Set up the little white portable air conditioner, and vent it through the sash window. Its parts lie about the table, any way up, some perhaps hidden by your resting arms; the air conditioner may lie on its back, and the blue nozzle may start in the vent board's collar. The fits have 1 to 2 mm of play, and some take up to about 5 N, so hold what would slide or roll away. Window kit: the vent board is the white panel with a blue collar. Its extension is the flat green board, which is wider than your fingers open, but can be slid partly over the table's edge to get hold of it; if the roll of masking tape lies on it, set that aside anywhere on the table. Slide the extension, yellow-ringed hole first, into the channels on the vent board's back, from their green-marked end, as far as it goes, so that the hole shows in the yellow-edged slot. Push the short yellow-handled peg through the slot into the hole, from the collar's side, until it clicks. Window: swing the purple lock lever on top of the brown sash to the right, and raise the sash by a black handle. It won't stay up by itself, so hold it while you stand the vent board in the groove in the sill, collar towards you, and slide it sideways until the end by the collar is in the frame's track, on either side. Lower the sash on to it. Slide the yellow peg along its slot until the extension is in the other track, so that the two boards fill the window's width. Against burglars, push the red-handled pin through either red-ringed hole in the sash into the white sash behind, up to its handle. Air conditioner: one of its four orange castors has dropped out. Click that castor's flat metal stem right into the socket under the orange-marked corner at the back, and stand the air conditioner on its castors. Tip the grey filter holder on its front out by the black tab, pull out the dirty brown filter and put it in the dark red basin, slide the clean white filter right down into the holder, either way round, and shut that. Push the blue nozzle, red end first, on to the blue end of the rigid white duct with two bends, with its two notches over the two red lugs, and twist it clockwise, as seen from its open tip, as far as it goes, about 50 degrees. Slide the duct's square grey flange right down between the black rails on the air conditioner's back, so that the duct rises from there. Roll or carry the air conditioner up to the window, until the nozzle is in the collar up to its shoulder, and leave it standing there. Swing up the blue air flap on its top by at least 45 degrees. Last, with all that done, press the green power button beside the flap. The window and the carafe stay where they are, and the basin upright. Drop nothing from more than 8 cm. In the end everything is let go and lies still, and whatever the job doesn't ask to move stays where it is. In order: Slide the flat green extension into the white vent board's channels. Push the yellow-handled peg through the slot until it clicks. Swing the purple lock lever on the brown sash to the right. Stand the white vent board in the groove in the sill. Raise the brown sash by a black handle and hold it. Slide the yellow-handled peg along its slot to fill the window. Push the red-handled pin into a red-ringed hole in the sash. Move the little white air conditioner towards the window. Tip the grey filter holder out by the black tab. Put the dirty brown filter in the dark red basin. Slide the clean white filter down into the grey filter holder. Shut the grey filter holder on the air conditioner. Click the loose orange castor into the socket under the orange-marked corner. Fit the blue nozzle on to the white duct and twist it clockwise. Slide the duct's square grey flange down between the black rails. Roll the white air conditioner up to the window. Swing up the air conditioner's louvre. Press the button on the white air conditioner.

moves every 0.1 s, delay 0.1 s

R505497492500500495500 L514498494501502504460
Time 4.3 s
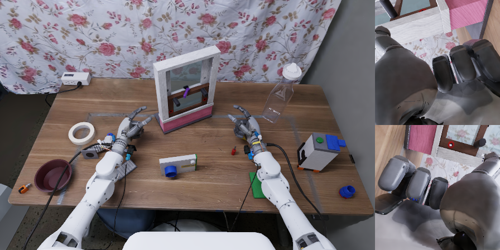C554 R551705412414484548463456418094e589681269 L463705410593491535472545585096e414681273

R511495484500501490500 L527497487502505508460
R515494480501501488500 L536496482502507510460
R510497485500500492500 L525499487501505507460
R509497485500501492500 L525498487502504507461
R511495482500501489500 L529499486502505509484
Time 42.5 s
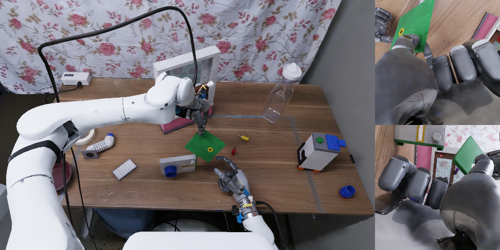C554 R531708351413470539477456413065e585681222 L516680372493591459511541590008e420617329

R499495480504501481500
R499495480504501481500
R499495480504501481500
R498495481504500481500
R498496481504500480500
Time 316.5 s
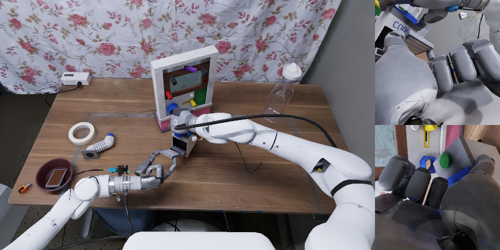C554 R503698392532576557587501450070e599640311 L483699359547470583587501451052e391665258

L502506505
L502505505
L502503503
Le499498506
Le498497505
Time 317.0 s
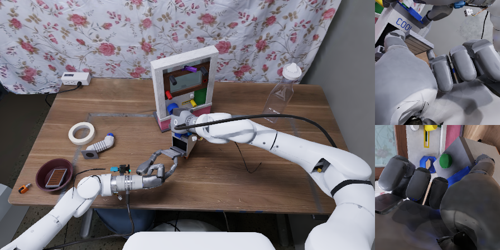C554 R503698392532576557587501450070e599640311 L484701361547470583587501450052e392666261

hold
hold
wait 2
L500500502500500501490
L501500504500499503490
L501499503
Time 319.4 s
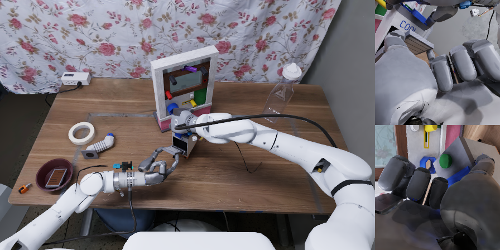C554 R504698391532576557587501450070e599640311 L485702364547470583587503451052e391665264

L498495496
L498496498
L499498499
hold
hold
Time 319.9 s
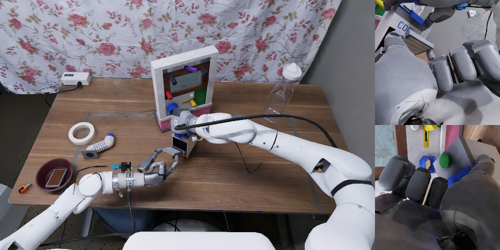C554 R504698391532576557587501450070e599640311 L484701363547471583587503451052e390663264

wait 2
L500499501
L502499501498500501490
L502498502497499501490
L503497501497500501490
L503498501497500502490
L503499501497500502490
L502498501
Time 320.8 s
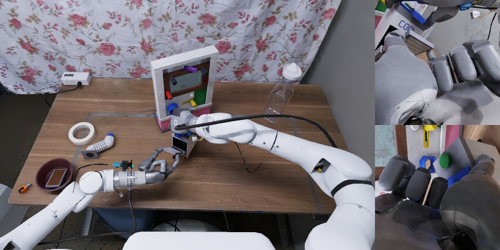C554 R504698391532576557587501450070e599640311 L485700364547476585588502452052e389661264

L501498501
hold
hold
L500502502
L501505503
L502507504
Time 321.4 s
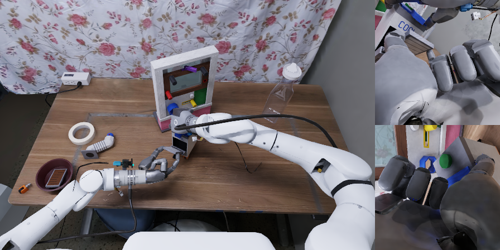C554 R504698391532576557587501450070e599640311 L485700365547477585588502452052e388661264

L503506502
L503506502
L503509502
L500500500500500500490
L500500500
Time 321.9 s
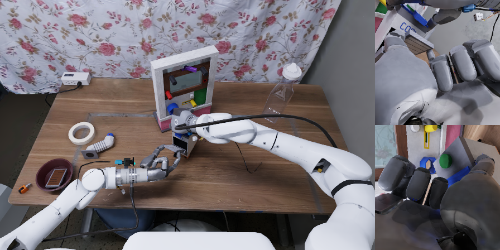C554 R504698392532576557586501450070e599640311 L486701366547475585588502452052e390663265

hold
hold
L500500499
L499498498
L499496497
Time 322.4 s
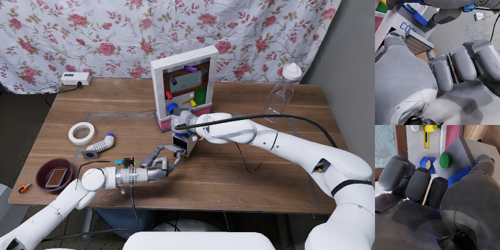C554 R504698392532576557586501450070e599640311 L486700366547476585588502452052e390662265

L498495497
L499497497
hold
hold
hold
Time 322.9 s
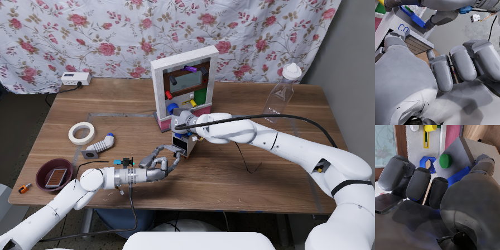C554 R504698391532576557586501450070e599640311 L486699365547476585588502452052e389661265

hold
L500501499
L500502499498500501490
L500502498497501502490
L501501497497501502490
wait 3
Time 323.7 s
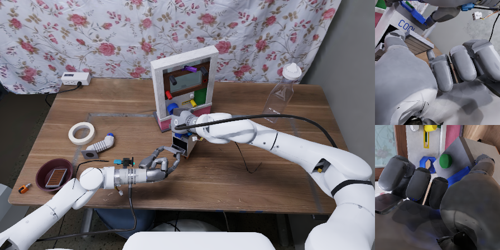C554 R504698391532576557586501450070e599640311 L486700364548480585587502451052e388660265

hold
L501503502
L501505503
L502507503
L503506502
L503507502
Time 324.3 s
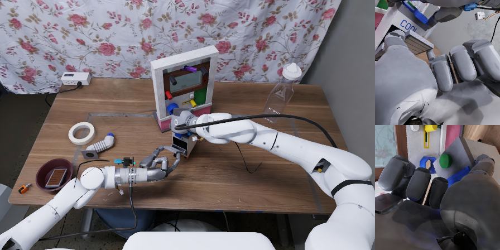C554 R504698392532576557586501450070e599640311 L486701366548480586588502452052e388661265

L500500500500500500490
L500500500
hold
hold
hold
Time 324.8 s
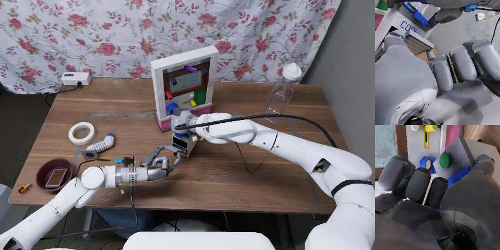C554 R504698392532576557586501450070e599640311 L486701366548479585588502452052e389661266

L500499499
L499498498
L499496497
L499495497
L499496498
hold
